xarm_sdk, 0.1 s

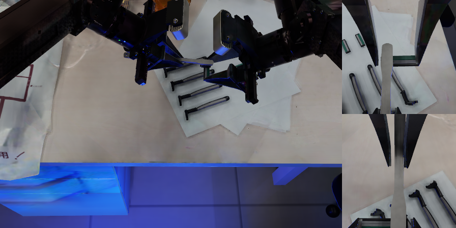R 361 -110 148, 6 76 -65, 100 -7 0, 37. L 379 -45 159, -5 -78 -62, -100 9 -2, 9. Camera -1 -1 697, 44 -5 -89, -1 -100 5
right.set_servo_cartesian([361.4, -110.4, 148.2, 179.7, -49.7, 86.0])
right.set_gripper_position(360)
left.set_servo_cartesian([378.5, -44.6, 159.1, -177.7, -51.6, -96.7])
left.set_gripper_position(92)

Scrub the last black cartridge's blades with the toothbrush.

right.set_servo_cartesian([361.3, -110.7, 148.1, 179.9, -49.7, 85.8])
right.set_gripper_position(0)
left.set_servo_cartesian([375.8, -43.7, 154.2, -178.0, -50.9, -96.5])
left.set_gripper_position(0)
